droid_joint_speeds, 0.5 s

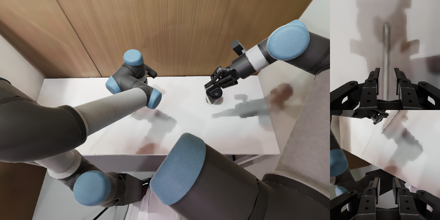R joints -217 -104 104 -54 -61 -56, 348 -193 342, -13 70 -71, 12 -70 -71, 20. L joints -212 -80 120 -130 -90 9, 475 108 84, 1 -1 -100, -66 -75 0, 20. Camera -14 -31 869, 45 2 -89, 0 -100 -2

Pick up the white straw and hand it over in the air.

[0.00, 0.00, 0.00, 0.00, 0.00, 0.00, 0.76, 0.00, 0.08, 0.04, -0.11, 0.00, 0.00, 0.76]
